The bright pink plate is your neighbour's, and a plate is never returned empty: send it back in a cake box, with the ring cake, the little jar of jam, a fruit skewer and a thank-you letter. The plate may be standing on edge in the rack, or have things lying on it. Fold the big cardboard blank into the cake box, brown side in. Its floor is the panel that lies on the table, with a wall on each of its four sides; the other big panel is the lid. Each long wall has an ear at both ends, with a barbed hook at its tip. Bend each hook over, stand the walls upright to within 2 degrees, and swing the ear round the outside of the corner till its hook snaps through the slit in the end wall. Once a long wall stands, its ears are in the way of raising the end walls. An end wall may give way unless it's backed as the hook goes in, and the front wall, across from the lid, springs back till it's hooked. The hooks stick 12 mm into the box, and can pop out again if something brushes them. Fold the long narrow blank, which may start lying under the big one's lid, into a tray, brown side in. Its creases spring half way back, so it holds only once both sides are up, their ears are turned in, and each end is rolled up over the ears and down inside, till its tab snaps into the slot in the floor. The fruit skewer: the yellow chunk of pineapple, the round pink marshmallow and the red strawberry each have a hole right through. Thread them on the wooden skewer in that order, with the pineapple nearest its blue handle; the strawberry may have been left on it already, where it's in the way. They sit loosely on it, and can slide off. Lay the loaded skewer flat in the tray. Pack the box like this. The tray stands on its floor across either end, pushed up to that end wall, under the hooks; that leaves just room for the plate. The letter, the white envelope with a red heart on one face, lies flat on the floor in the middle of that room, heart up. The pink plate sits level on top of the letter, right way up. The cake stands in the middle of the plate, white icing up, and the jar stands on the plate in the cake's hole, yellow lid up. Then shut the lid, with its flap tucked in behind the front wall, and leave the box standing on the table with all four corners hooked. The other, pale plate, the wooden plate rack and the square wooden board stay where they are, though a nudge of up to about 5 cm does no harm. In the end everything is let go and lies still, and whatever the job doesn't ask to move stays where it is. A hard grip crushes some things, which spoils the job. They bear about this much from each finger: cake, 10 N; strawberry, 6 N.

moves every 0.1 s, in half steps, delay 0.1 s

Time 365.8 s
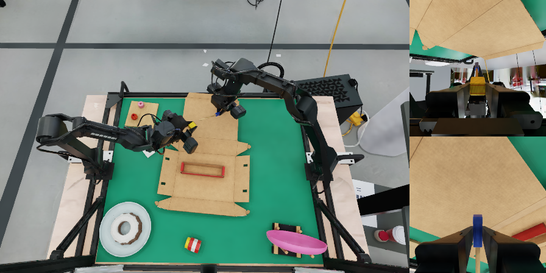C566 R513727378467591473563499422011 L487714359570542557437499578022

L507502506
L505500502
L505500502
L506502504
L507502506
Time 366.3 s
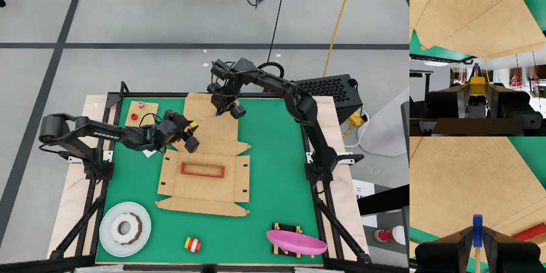C566 R513727378467591473563499422011 L489715361570542557437499578022

L509502505
L506500504
L505500502
L506502504
L506502504
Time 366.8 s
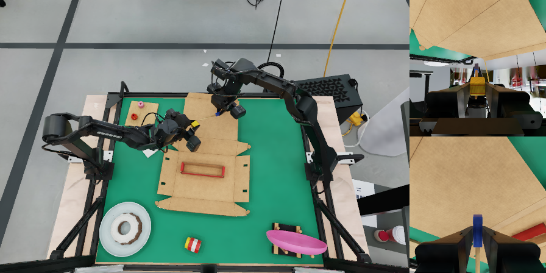C566 R513727378467591473563499422011 L490716362570542557437499578022

L507500506
L504500505
L504502505
L506500504
L508502503
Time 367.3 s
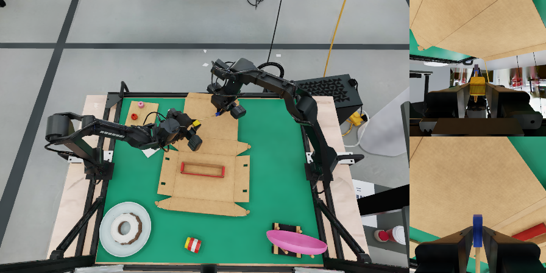C566 R513727378467591473563499422011 L491717363570542557437499578022

L507500506
L506502504
hold
hold
hold
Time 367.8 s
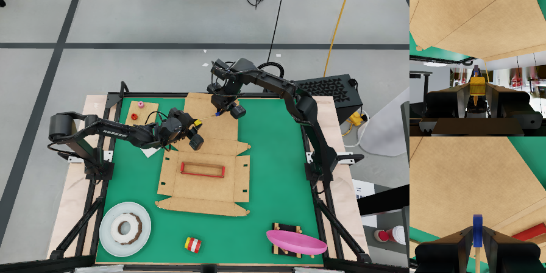C566 R513727378467591473563499422011 L492717364570542557437499578022

hold
L492494492498498501500
L484490488
L484490488499500503500
L484492489497500503500
L486492489
L486494489
